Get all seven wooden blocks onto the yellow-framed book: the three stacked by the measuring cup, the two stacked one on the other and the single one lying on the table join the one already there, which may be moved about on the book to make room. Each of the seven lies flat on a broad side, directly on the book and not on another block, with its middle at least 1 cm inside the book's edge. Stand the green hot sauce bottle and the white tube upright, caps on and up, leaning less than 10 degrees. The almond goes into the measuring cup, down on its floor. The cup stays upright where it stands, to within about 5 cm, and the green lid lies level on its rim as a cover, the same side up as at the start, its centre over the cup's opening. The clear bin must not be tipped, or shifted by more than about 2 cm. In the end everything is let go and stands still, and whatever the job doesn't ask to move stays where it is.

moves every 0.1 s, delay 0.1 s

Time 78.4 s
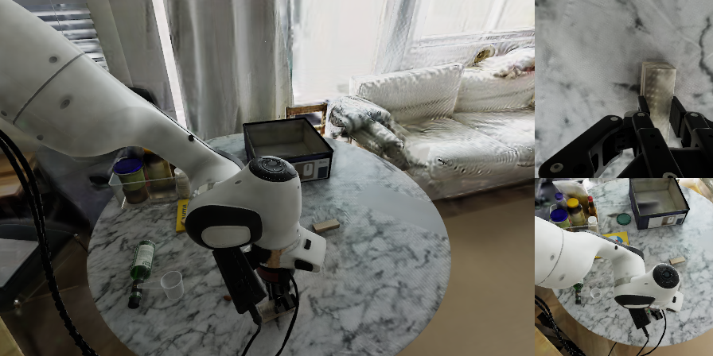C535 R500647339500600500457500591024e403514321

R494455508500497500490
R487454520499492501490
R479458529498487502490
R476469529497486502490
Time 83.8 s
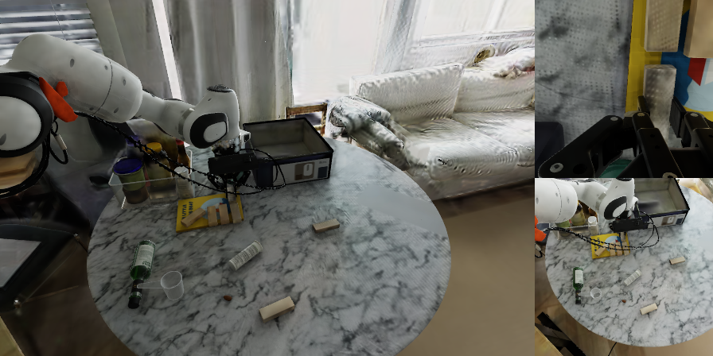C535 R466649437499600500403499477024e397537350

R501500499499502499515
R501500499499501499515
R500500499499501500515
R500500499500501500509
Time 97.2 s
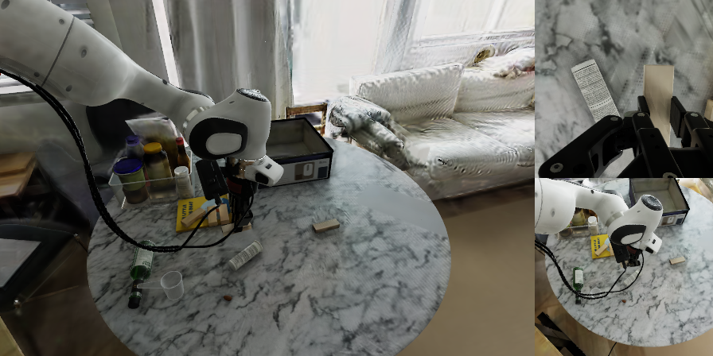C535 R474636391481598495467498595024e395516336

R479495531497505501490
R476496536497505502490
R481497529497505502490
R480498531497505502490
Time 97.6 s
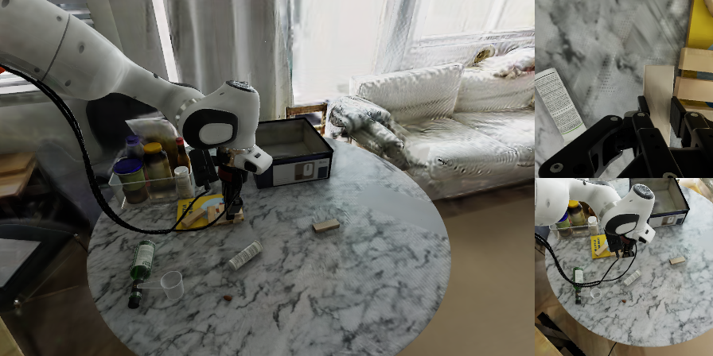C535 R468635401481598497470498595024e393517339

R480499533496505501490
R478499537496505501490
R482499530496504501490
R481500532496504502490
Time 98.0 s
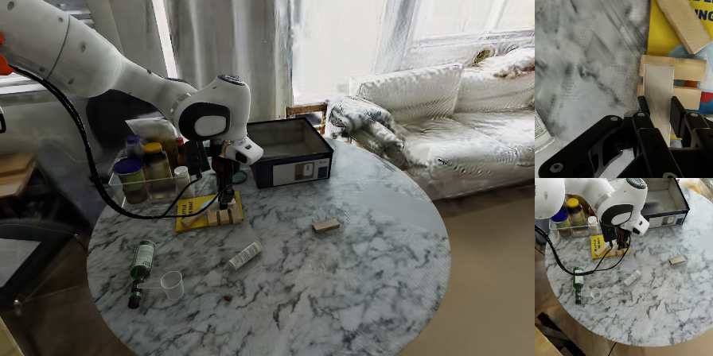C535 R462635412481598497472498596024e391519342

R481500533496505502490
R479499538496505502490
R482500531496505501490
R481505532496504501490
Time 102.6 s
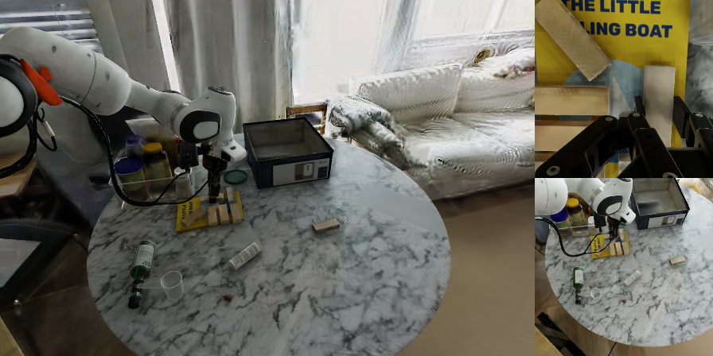C535 R451649433479598495479501598040e390535354

R500497500
R501496500
R501496500
R501496500
R501496500
R501496500
R500496500
R500497500
R499497500
R500487500
R500476500
R508460496501500499500
R515447491501499497500
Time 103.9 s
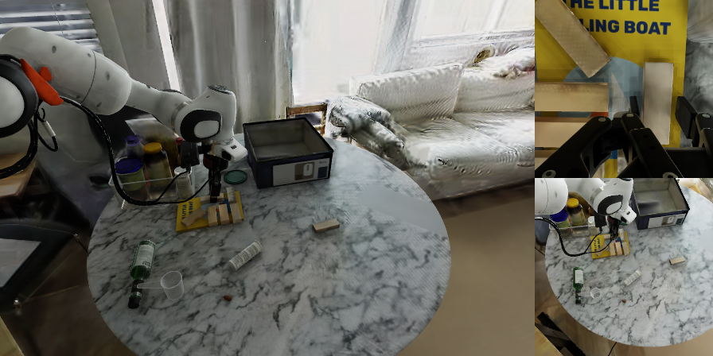C535 R452647434480598496479500598040e390534354

R527453485501499495500
R535465480501498493500
R540479475501497492500
R530491478500496494500
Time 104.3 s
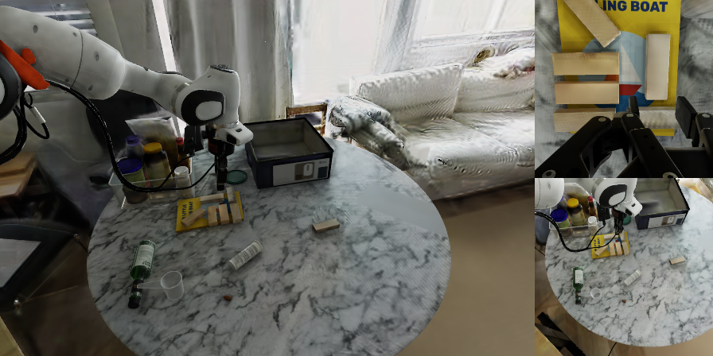C535 R462634431486599498481500598040e390530351

R532497479501496493500
R536498480502495492500
R543498479503495490500
R536498482503495492500
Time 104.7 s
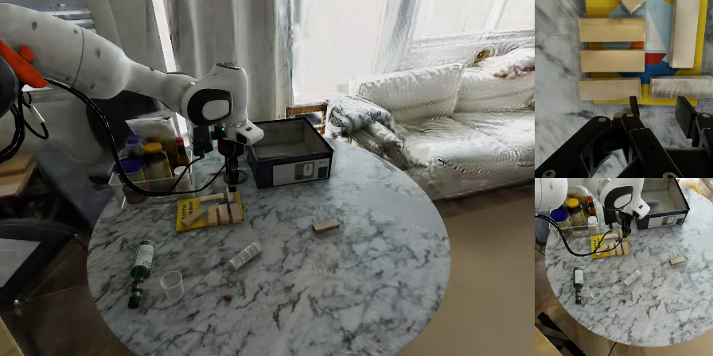C535 R472633426493600498480500598040e392529349

R537498481503495492500
R539497481503495491500
R544497480503494490500
R536498483502495491500
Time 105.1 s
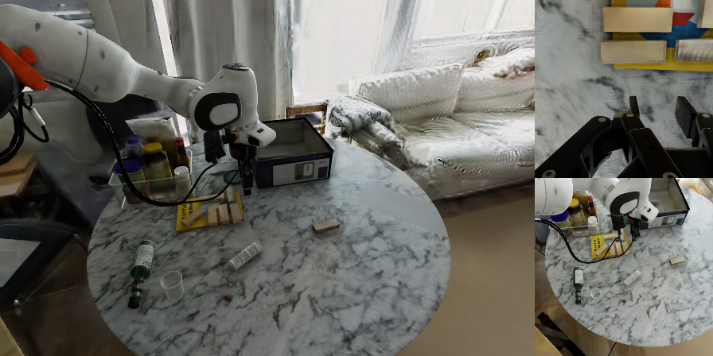C535 R484632421500600501480499598040e394529348

R537499482502495491500
R540500483502495490500
R545501481502494490500
R538502484502494491500
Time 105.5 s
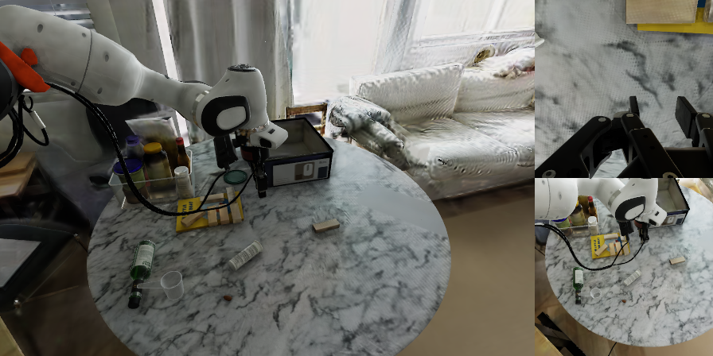C535 R494631416508600503479499598040e396529346

R540502483502494491500
R543501484502495490500
R547501483502495489500
R540501486502495491500
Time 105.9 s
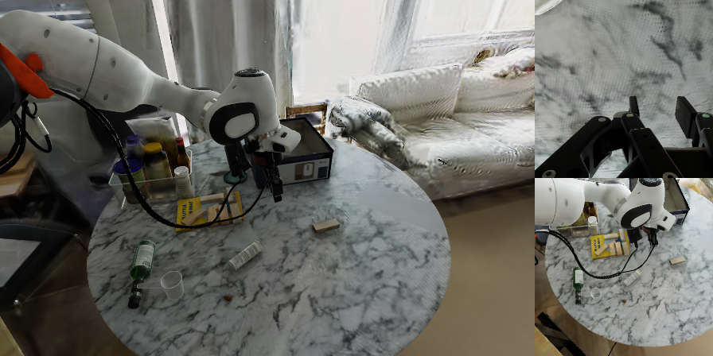C535 R505631411516599505478499597040e399530344

R542501486502494491500
R545500487502494490500
R550499486502494489500
R543500489501495490500
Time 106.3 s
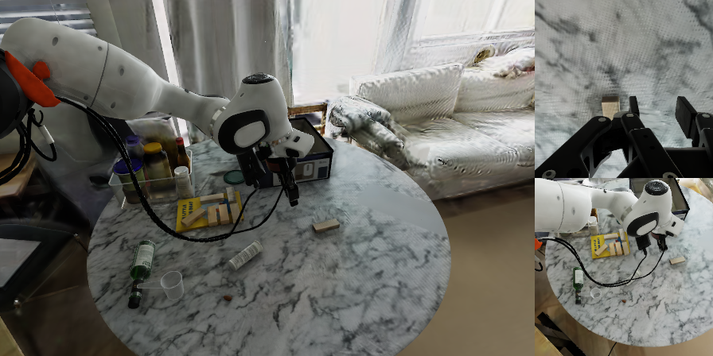C535 R515630407522597507476498597040e402532343

R543505489501495490500
R542508491501495491500
R540510492501495491500
R538511492501495492500
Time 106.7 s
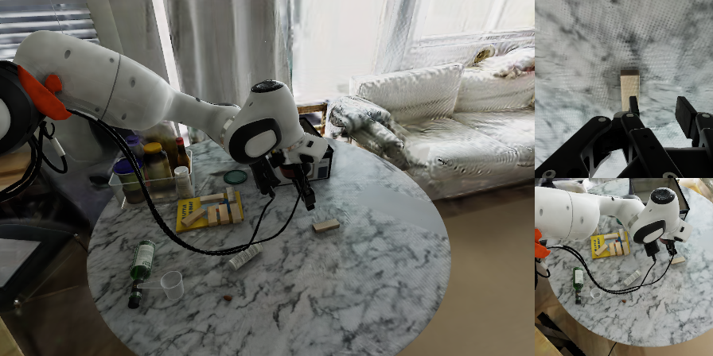C535 R525631402529595508476499597040e406536341

R528508495501495493500
R522510499501495495500
R516511501501496496500
R514511502501496496500
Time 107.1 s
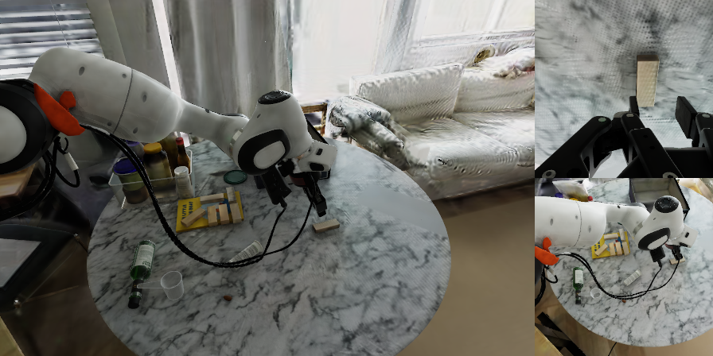C535 R532634400533594509475500597040e409541341

R513511502501496497500
R513511501501496497500
R513510501501496497500
R513509501501496497500
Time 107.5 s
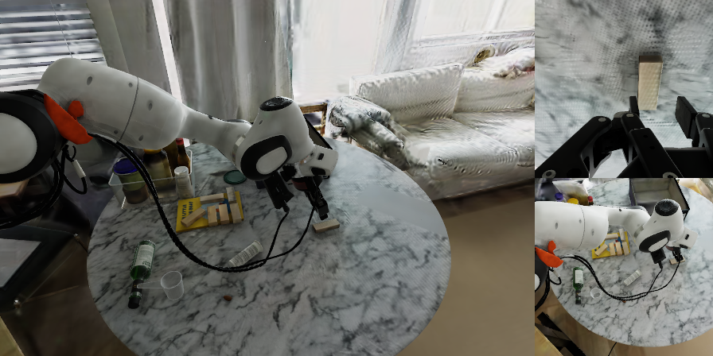C535 R533638400534594508474501597040e410545341

R512509501501496497500
R511506501502496497500
R509504501502496498500
R508502501501496498500
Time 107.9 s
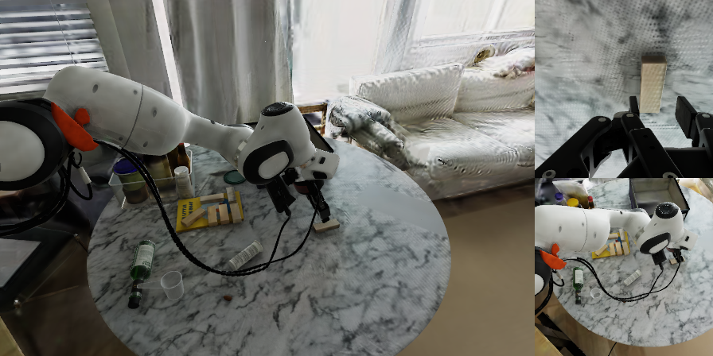C535 R534640400534594508474501597040e411547341

R507500501501496498500
R507500501501496498500
R506500500501496498500
R506501500501496498500
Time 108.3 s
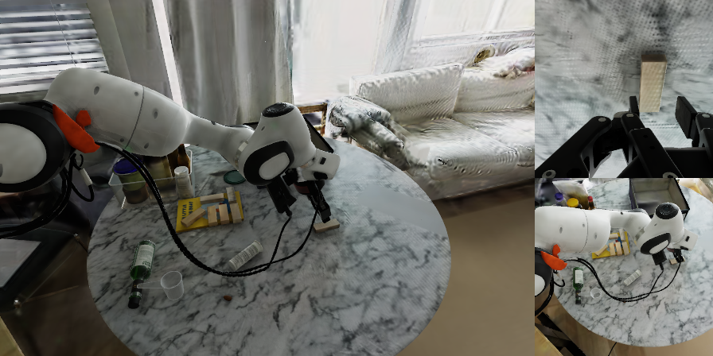C535 R535640400535593509474500597040e411547341

R506501500501496498500
R506501500501496498500
R506501500501497498500
R506501500501497498500
R505501499501497499500
R505501499501497499500
R505500500501497499500
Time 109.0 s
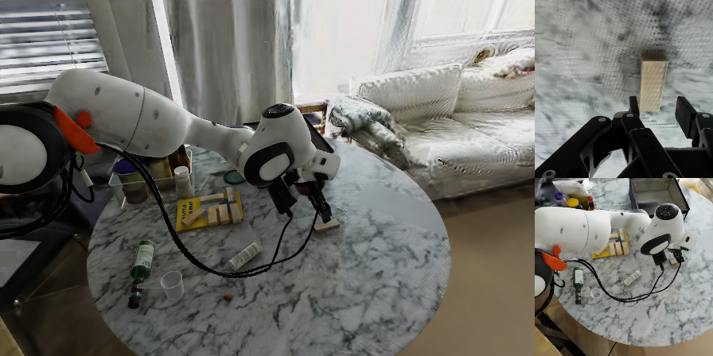C535 R535640400535593509474500596040e411547340

R505500500500497498500
R504500500
R504500500
R504500500
R504500500
R504500500
R504501500
R503501500
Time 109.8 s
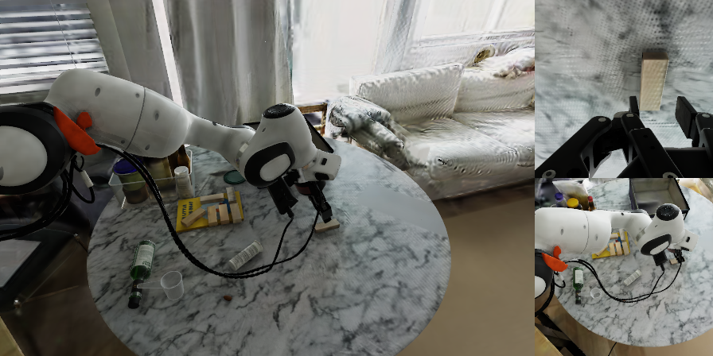C535 R536640400535593510473500596040e411548340

R503501499
R503500499
R503500499
R503500499
R505508500500499499500
R506514501
R507518502
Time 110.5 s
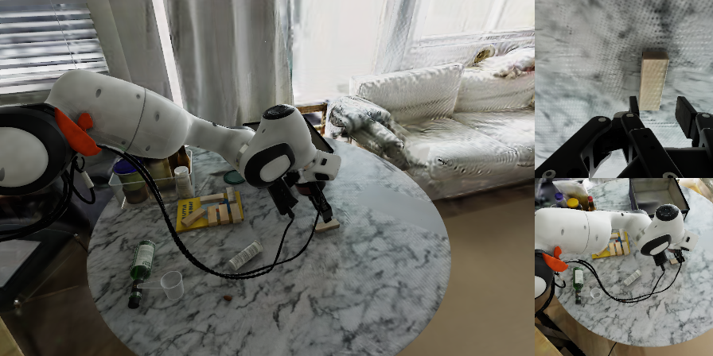C535 R536641400535593510472500596040e412549340

R508519502500500499500
R508516502
R508513502
R507510502
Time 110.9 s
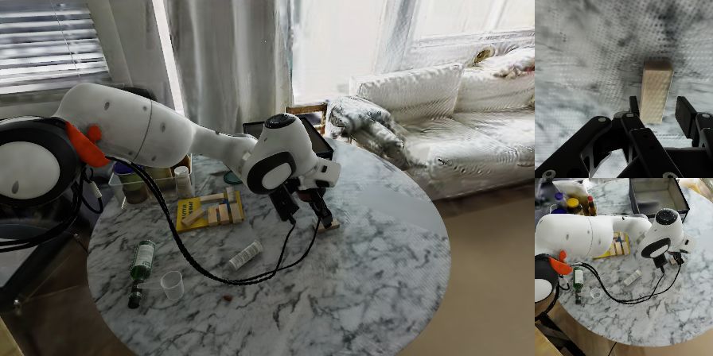C535 R537647401535593510471501596040e413553340

R507508501
R506508501
R505509501
R505507500
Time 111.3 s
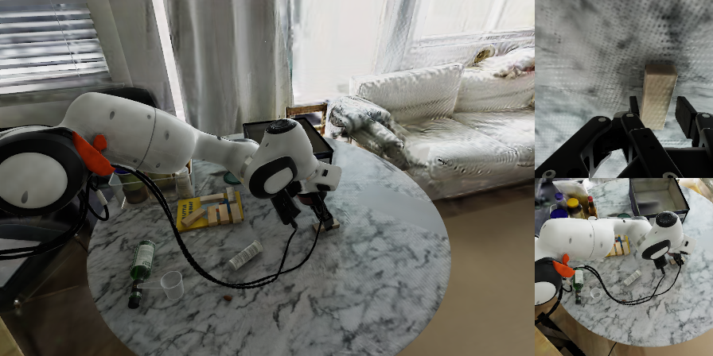C535 R538649401536593510471501596040e413556340

R504504500
R503502500
R503500500
R502499500
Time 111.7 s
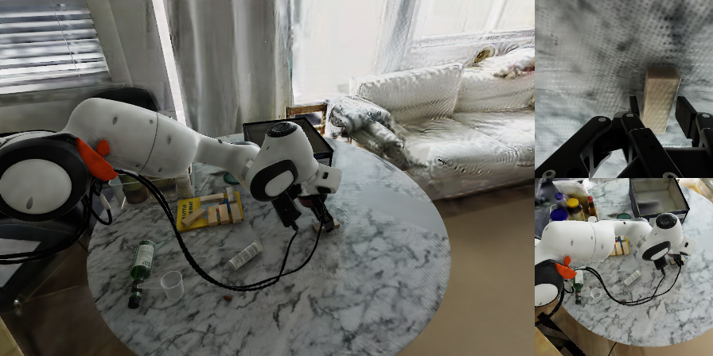C535 R538650401536593510471501596040e414558340

R502500499
R502500499
R502500499
R502500499
R502501499
R501501499
R501501499
hold
R501500498
R502500498
R502500498
R501500499
R501500499
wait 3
R501500499
hold
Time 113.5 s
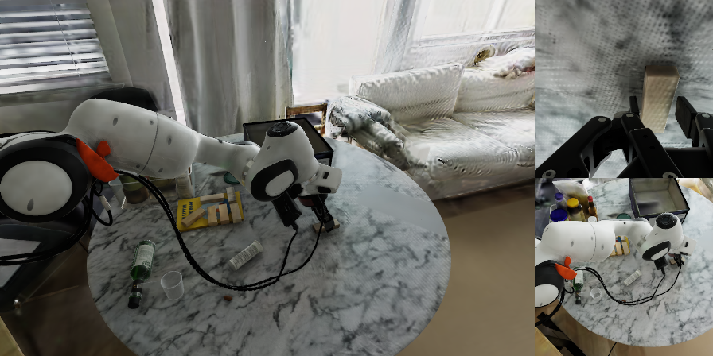C535 R538650401536593510472501596040e414559340

hold
hold
hold
hold
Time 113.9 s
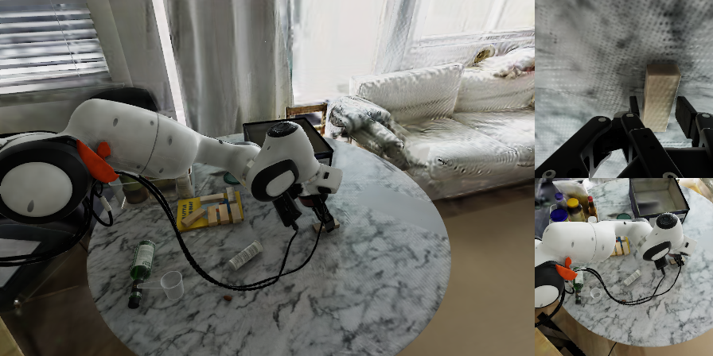C535 R539650401536593510472500596040e414559340

R500501499500500501460
R500501499500500501460
R500500499500500501464
R500500499500500500474
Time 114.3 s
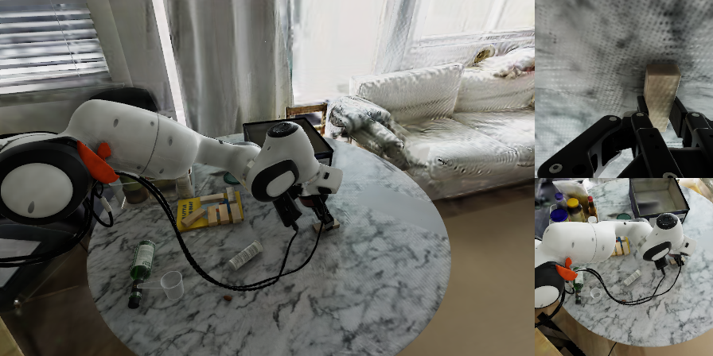C535 R539650401536593510472500596025e414559339

R499501499500500501475
R499501500500500501475
R499500500500500501475
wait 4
R498501499
hold
R499493500
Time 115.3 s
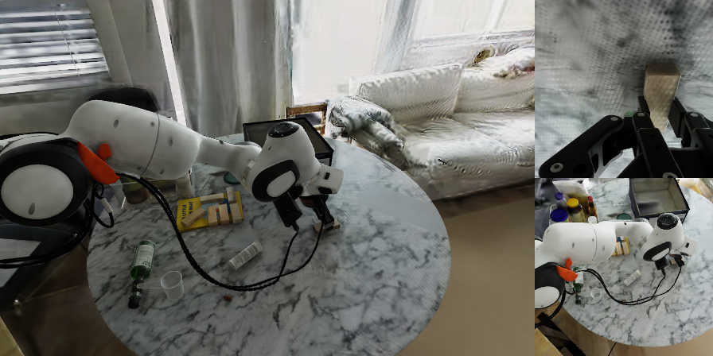C535 R539650401536593510472500596024e414559339

R498485500
R494469497500498500490
R489455493499497500490
R476454484499492501490
R463459477498487502490
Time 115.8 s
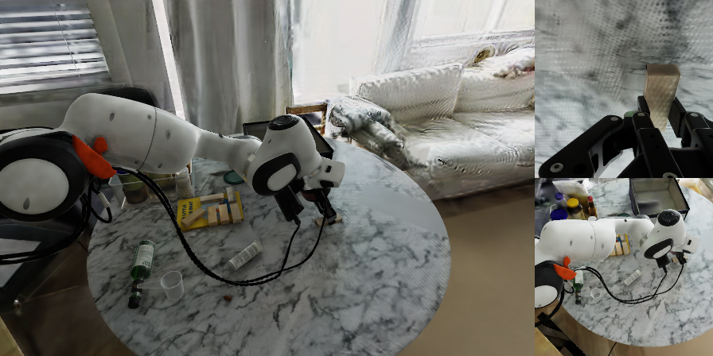C535 R540643402537592511472499596024e414555339

R453467472498485502490
R445477469499483502490
R440484467499481501490
R436488465500480501490
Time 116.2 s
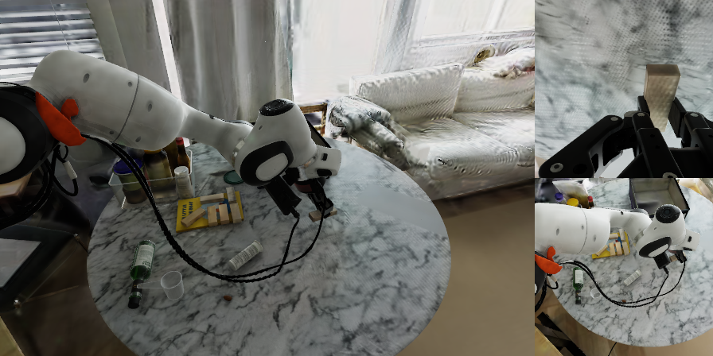C535 R532634397534593516458500591024e410536336

R447490470500485501490
R445490472500485500490
R443489474500483500490
R439489475501481499490
